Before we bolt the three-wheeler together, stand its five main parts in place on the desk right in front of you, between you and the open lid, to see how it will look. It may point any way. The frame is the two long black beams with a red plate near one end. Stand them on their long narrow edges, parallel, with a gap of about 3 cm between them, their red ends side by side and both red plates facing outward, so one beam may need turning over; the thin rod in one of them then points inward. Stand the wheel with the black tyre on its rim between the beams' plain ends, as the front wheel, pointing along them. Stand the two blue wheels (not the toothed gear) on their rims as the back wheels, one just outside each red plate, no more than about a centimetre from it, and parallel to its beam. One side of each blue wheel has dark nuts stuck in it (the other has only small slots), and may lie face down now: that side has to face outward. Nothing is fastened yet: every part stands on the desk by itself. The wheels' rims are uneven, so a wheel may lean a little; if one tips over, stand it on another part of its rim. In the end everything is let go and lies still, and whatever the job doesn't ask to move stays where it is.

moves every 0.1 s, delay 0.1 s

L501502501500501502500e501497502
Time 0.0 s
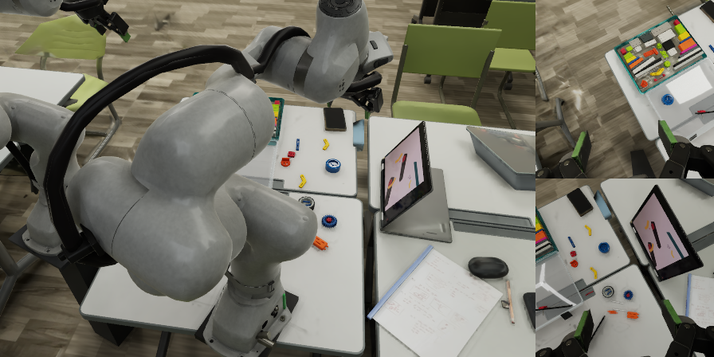C543 R548643457521588542588501452087e463599333 L391640545524587544588500452088e333597406

L503508505501505506500e505490508
L507517511501511513500e510480517
L512525516501517519500e515471527
L518532519501522523500e520465536
L523539519500527525500e525464542
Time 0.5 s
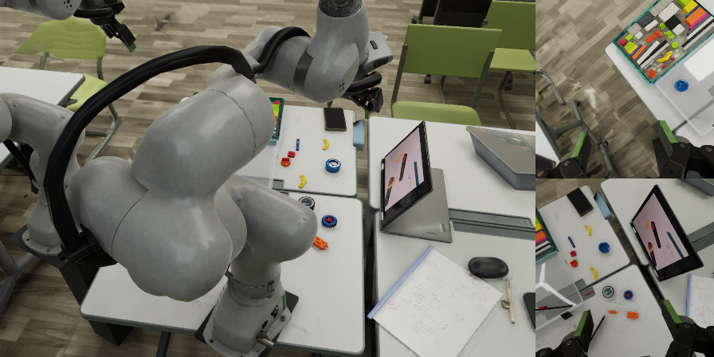C543 R548643457521588542588501452087e463599333 L395649549513590541573519435088e338590413

L528547516499532527500e529465548
L534554512497537527500e533468555
L540560506495540526500e536473559
L542566499493543524500e538479561
L544568490492545521500e539487561
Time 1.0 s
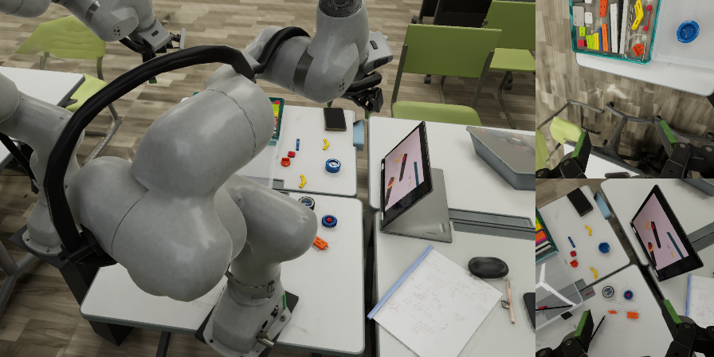C543 R548643457521588542588501452087e463599333 L412677553493594534501534406088e353574440

L544568480491544517500e537494558
L542566472490542514500e535500554
L539562467490539511500e533504550
L533554466490534508500e529508544
L525542468491528505500e523508534
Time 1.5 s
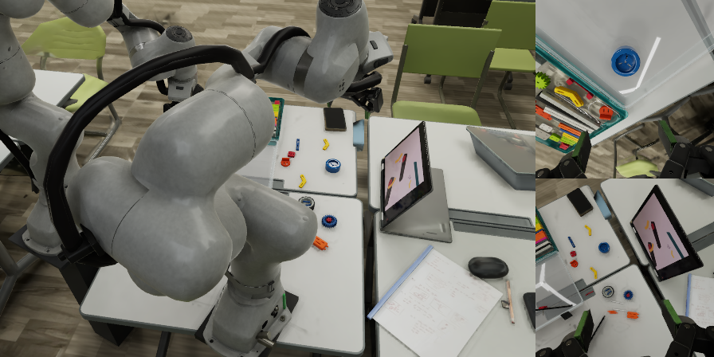C543 R548643457521588542588501452087e463599333 L434712538489596524426508433088e371572467

L518529475493520503500e516507523
L511516486496511502500e509505514
L504506497499504501500e503502507
hold
hold
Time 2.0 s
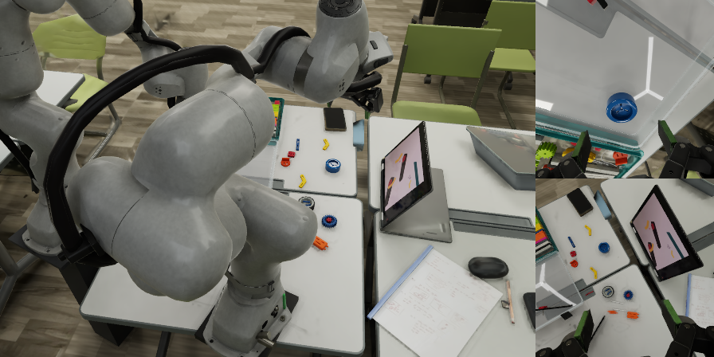C543 R548643457521588542588501452087e463599333 L440723529490598518411500454088e378575477

hold
hold
L499509503506503502488
L498518505512505505488
L499524505514505506490
L501520507514505506500
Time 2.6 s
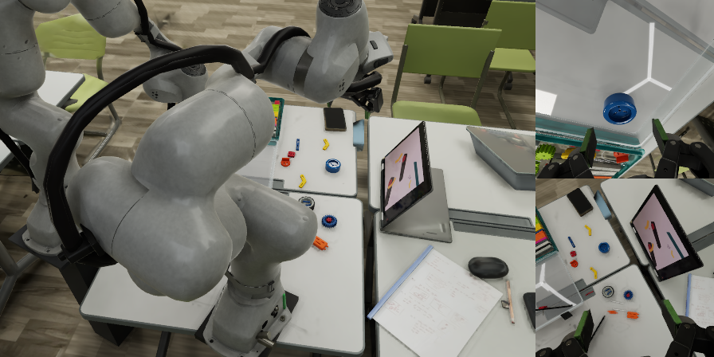C543 R548643457521588542588501452087e463599333 L439728530487595529409500458075e380576480

L501513508514506505500
L500512504514506505500
L500510502512504504500
L501508503511504504500
L501505502505502502500
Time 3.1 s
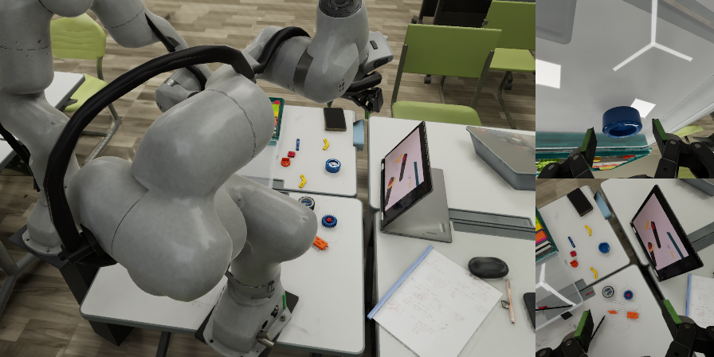C543 R548643457521588542588501452087e463599333 L439734532482584552406500467075e389581486

L500503501
L500502502499500500490
L499502500500500501490
L500502499500500500460
L500502500500500500460
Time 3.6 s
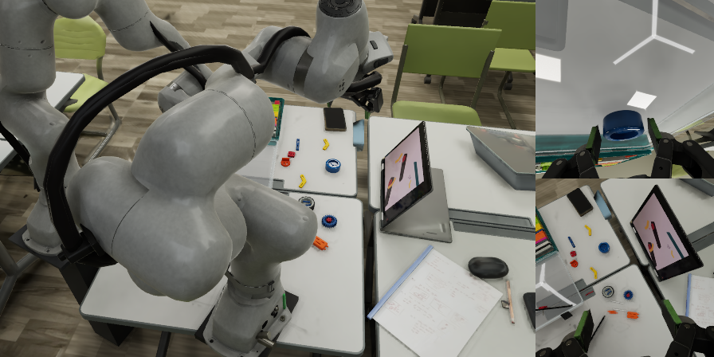C543 R548643457521588542588501452087e463599333 L439735533482582554405500468063e390582486

L501501500500500500460
L500501500499500500460
L500482497496502501460
L500464495493504502460
L499459485489507503460
